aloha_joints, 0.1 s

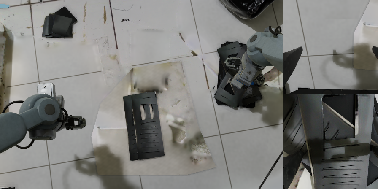R joints 9 59 -114 56 -1 17 -25, 446 -344 11, -1 0 -100, 63 78 -1, 101. L joints -5 -28 83 -108 -132 25 -49, 312 266 151, 0 0 -100, 0 -100 0, 101. Camera 139 45 1331, 21 -2 -98, -11 -99 0
[-0.095, -0.492, 1.456, -1.879, -2.297, 0.435, -0.856, 0.99, 0.158, 1.033, -1.986, 0.974, -0.025, 0.290, -0.442, 1.00]

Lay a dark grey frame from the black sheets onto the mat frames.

[-0.095, -0.492, 1.456, -1.879, -2.297, 0.435, -0.856, 1.00, 0.154, 1.034, -1.984, 0.969, -0.024, 0.293, -0.439, 1.00]
